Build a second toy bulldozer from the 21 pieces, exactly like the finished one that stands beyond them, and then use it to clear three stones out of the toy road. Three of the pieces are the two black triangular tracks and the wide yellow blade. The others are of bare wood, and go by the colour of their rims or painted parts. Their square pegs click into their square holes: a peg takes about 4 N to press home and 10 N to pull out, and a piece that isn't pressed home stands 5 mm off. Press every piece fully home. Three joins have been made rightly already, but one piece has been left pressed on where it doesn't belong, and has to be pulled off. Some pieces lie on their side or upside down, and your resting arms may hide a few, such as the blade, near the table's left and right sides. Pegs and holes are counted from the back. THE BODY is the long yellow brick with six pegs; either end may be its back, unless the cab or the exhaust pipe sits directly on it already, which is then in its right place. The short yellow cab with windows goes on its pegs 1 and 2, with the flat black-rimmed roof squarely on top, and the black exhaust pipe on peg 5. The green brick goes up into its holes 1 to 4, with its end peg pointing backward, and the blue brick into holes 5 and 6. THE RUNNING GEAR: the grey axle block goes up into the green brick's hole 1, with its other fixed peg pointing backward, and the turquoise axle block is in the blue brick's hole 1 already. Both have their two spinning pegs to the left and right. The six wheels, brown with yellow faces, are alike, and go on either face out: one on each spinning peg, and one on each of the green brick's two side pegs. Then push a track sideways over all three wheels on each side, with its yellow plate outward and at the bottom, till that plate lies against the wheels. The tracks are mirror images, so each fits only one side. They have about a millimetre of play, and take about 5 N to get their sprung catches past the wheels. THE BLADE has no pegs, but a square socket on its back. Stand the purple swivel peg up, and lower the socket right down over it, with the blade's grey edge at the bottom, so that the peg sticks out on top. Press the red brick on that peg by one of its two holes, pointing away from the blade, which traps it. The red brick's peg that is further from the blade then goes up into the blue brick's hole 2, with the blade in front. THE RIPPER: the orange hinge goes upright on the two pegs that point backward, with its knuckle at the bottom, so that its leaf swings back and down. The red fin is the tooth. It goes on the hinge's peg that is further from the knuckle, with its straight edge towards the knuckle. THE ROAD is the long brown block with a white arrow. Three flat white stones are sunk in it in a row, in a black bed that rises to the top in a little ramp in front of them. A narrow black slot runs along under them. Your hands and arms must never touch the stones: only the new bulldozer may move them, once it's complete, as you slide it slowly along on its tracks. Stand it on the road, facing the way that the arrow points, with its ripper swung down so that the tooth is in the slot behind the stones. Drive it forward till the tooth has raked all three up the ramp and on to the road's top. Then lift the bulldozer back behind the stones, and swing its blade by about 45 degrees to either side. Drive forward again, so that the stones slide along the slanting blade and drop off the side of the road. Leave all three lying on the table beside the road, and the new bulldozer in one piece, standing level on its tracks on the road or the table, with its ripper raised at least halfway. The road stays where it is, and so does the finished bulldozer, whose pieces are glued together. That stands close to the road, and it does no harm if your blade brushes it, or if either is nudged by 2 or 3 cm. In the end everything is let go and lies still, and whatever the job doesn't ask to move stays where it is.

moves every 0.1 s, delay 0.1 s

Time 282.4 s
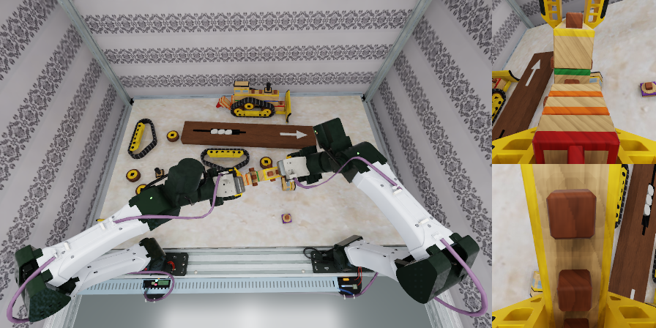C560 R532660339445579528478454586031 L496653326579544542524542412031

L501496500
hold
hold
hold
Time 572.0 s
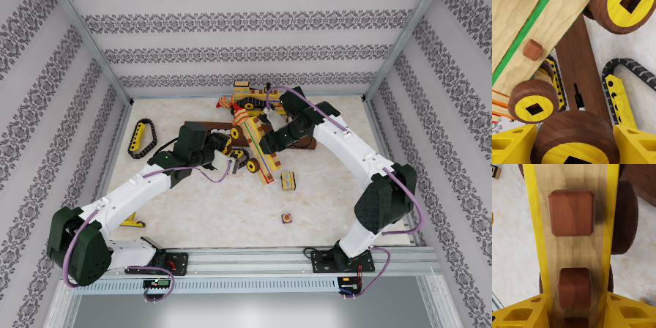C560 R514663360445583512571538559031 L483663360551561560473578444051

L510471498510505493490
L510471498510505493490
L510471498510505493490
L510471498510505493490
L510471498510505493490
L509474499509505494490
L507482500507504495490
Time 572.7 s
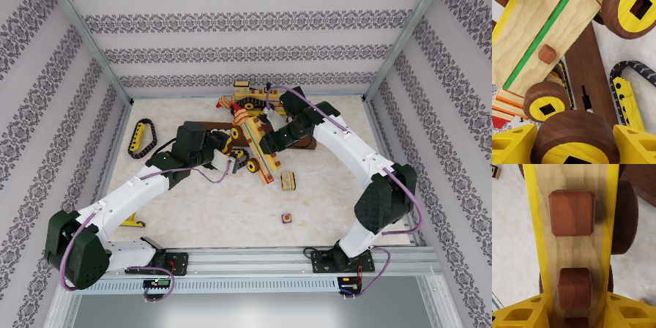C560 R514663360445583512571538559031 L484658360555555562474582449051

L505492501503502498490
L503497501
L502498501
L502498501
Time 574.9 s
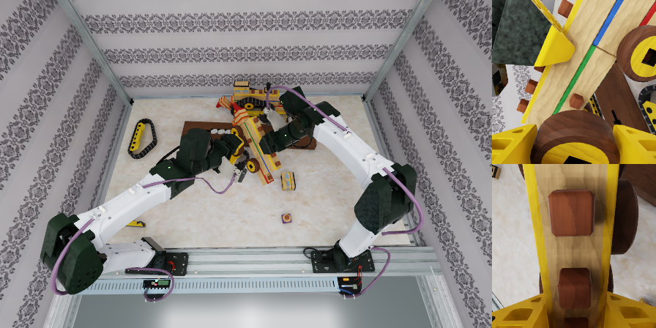C560 R514663360445583512571538559031 L494654355566544560467590471051

L506509512
L506511513501498502490
L506509513501498502490
L505506512501498502490
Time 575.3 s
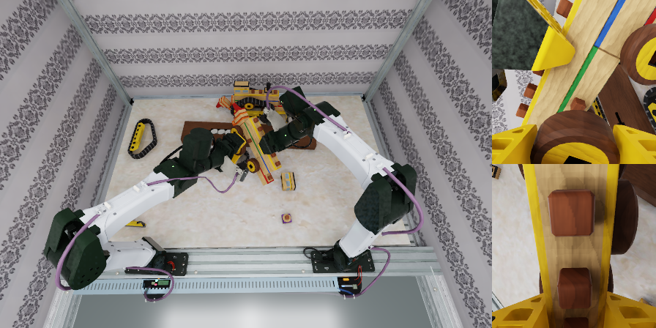C560 R514663360445583512571538559031 L496656356567545560466589471051

L503504511501497502490
L501501510502497501490
L501498510502497501490
L501499510502497501490
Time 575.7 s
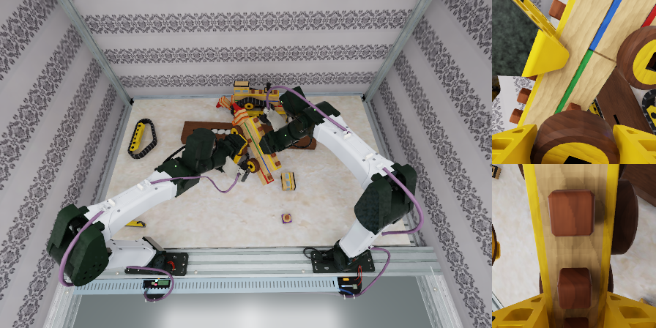C560 R514663360445583512571538559031 L496657357566545560465589472051

L500500509501497501490
L500500509501497501490
L500499509501497501490
L500499509501497501490
L500500509501497501490
L500500509501497501490
L500499509501497501490
L500499509501497501490
L500499509501497501490
L500500509501497501490
L500499509501497501490
L500499509501497500490
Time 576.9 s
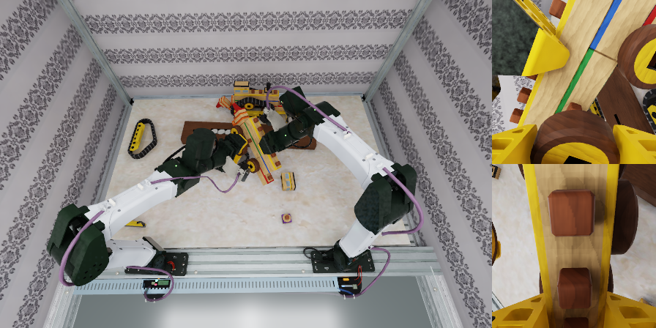C560 R514663360445583512571538559031 L496658357566546560465589471051

L500497508
L501497508
L500498508
L500498507
L500498507
L500498507
L500498507
L500498507
L500498507
L500498507
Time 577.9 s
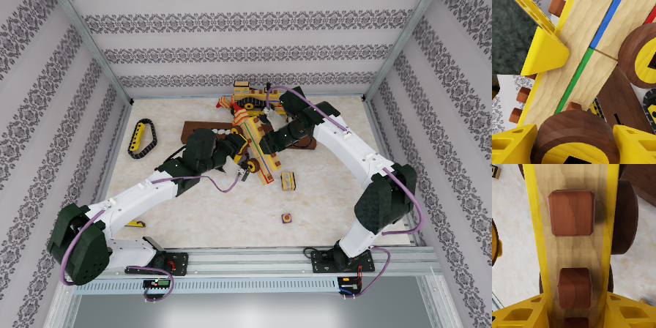C560 R514663360445583512571538559031 L496658357566545560465589471051

L501497506
L500497505
L500498503
L500499502
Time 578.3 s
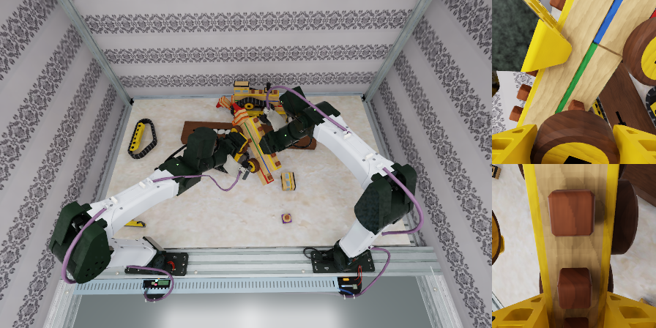C560 R514663360445583512571538559031 L497657358565545562465589472051

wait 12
L501501502
L503503504501501499490
L504504506501502498490
L505505506502503497490
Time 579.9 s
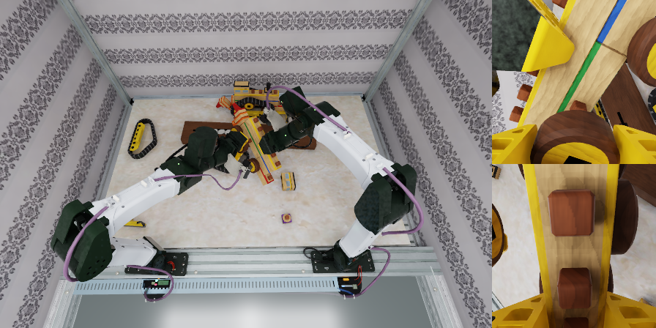C560 R514663360445583512571538559031 L497658360565544562466590472051

L505505505501503497490
L505505505501504497490
L503507504501504497490
L503508504501504497490
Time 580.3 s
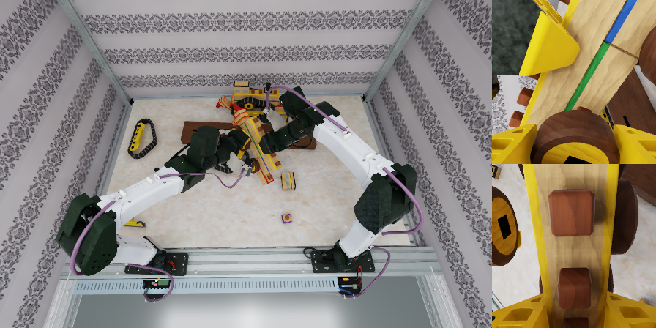C560 R514663360445583512571538559031 L499659363566541562468591474051

L503509503501505497490
L503511502500505497490
L501512499499504498490
L500511497499504499490
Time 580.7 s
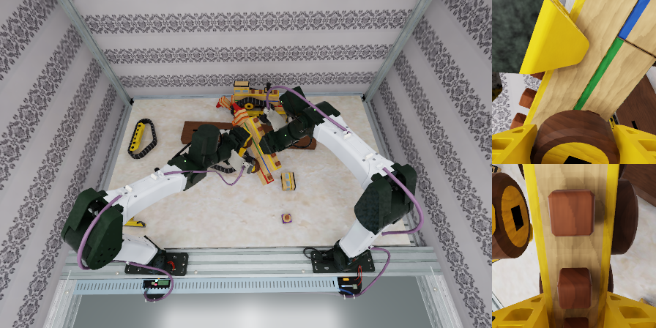C560 R514663360445583512571538559031 L500658365569538562470593477051

L499511495498503500490
L498513494498503501490
L497515494497503502490
L497515494497503502490
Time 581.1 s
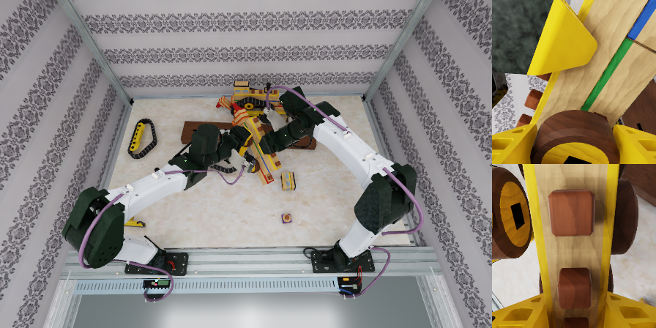C560 R514663360445583512571538559031 L501657365570536562472593478051

L497515494497503502490
L497515494497502502490
L497515494497502502490
L496515495497502502490
L496515495497502502490
L497515494497502502490
L497515494497502502490
L497515495497502502490
L496515495497502502490
L496515495497502502490
L497515494497502502490
L497515494497502502490
L496515494497502502490
L496515495497502502490
L497515495497502502490
L497515494497502502490
L497515494497502502490
L497515495497502502490
L497515495497502502490
L497515494497502502490
L497515494497502502490
L496515495497502502490
L496515495497502502490
L497515494497502502490
L497515494497502502490
L497515495497502502490
L496515495497502502490
L497515494497502502490
L497515495497502502490
L497515495497502502490
L496515494497502502490
L497515495497502502490
L497515494497502502490
L497515495497502502490
L496515495497502502490
L496515495497502502490
L497515494497502502490
L497515494497502502490
L496515495497502502490
L497515495497502502490
L497515494497502502490
L497515495497502502490
L497515494497502502490
L497515494497502502490
L496515495497502502490
L496515495497502502490
L497515494497502502490
L497515494497502502490
L497515495497502502490
L496515495497502502490
L496515494497502502490
L497515494497502502490
L497515494497502502490
L496515495497502502490
L497515495497502502490
L496518495496503502490
L496521496495503503490
L496521496495503502490
L496519495496502502490
L496516494496503502490
L496515493497503502490
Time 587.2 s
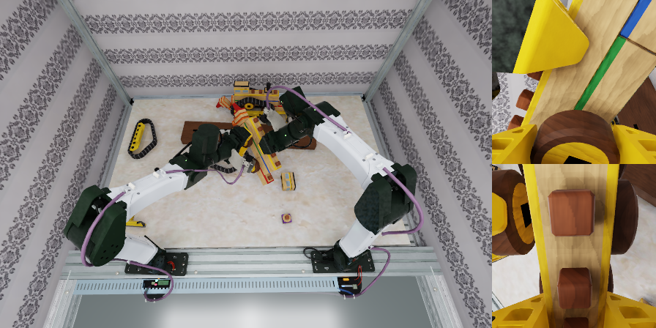C560 R514663360445583512571538559031 L501659366570537561471593477051

L496515493497502502490
L496515493497502502490
L497515493497502502490
L496515494497502502490
L496515494497502502490
L496515493497502502490
L497515493497502502490
L496515493497502502490
L496515493497502502490
L496515494497502502490
L497515494497502502490
L496515493497502502490
L496515494497502502490
L496515494497502502490
L496515493497502502490
L496515493497502502490
L497515494497502502490
L496515494497502502490
L496515493497502502490
L496515493497502502490
L497515493497502502490
L496515494497502502490
L496515494497502502490
L496515493497502502490
L496515494497502502490
L497515493497502502490
L497515493497502502490
L496515494497502502490
L496515494497502502490
L497515493497502502490
L496515493497502502490
L496515494497502502490
L496515494497502502490
L497515494497502502490
L497515493497502502490
L496515494497502502490
L496515494497502502490
L496515493497502502490
L496515493497502502490
L496515494497502502490
L497515493497502502490
L497515493497502502490
L496515494497502502490
L496515494497502502490
L497515493497502502490
L497515493497502502490
L496515494497502502490
L496515494497502502490
L496515494497502502490
L496515493497502502490
L497515493497502502490
L497512494497502502490
L498509495498502501490
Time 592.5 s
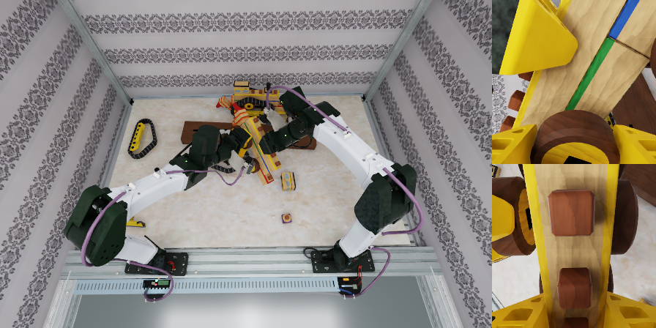C560 R514663360445583512571538559031 L500660365570538561471593476051

L498508495498502501490
L498509495498502501490
L498508495498502501490
L498509496498502501490
L498509495498502501490
L498508495498502501490
L498508496498502501490
L498508496498502501490
L498509496498502501490
L498508496498502501490
L498508496498502501490
L498508496498502501490
L497509496498502501490
L497508496498502501490
L498508496
L499507496
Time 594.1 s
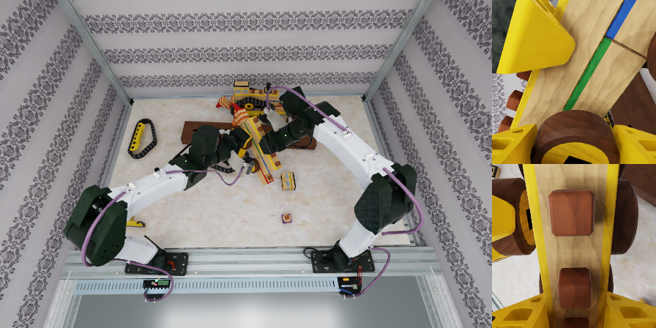C560 R514663360445583512571538559031 L500661365570538560471592476051

L499507496
L499507496
L498507496
L498506497
L499504498
L499502499
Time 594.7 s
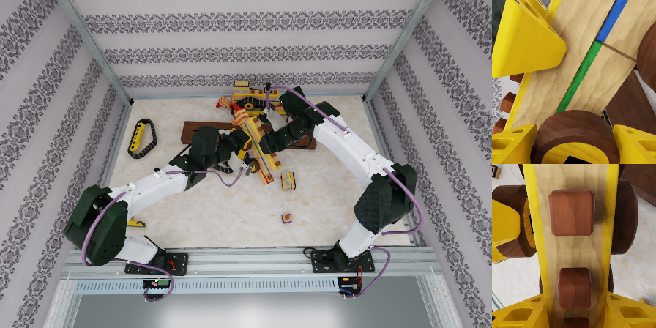C560 R514663360445583512571538559031 L500662364571539559470592475051

L499502499
L499502499
L499502499
L499502499
L499502499
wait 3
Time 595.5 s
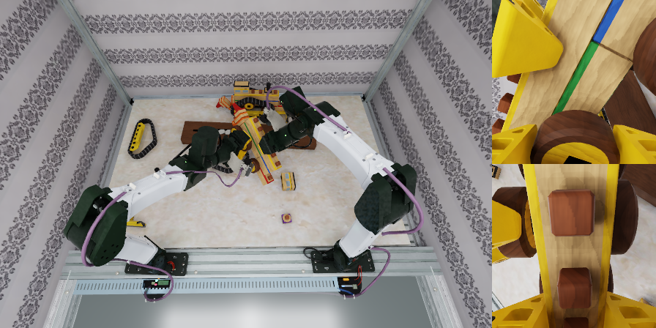C560 R514663360445583512571538559031 L500662364571539559470592475051

hold
L500498500
L500497501502500499490
L500497501
L500497501
L501495502
L501494502
L501495502
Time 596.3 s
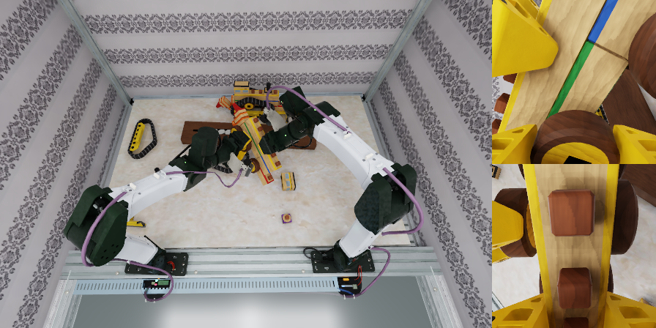C560 R514663360445583512571538559031 L500663364571539559469592475051

L501495502
L501496501
L501496501
L501496501
L501496501
L501496501
L501496501
L500497501
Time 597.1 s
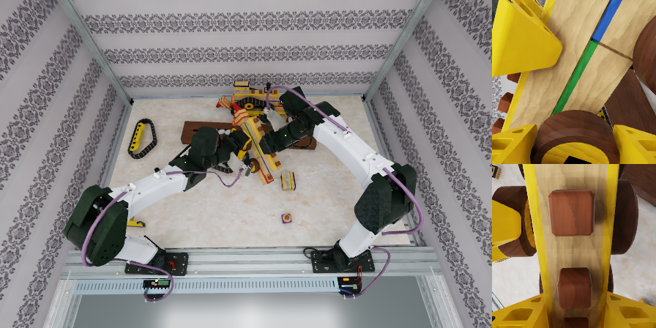C560 R514663360445583512571538559031 L500662364571538559470592476051

L500498501
L500498501
L500498500
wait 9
L501498500
L501497500
L501497501
L501497501
L501497500
L501497501
L501497500
L501497500
L501497501
L501497501
L501497501
L501497500
L501497500
L501497501
L501497501
L501497501
L501497500
L501497501
L501497500
L501497500
L501497501
L501497501
L501497500
L501497500
L501497501
L501497500
L501497500
L501497500
L501497501
L501497501
L501497501
L501497501
L501497500
L501497500
L501497500
L501497501
L501497500
L501497500
L501497500
L501497501
L501497501
L501498500
L500499500
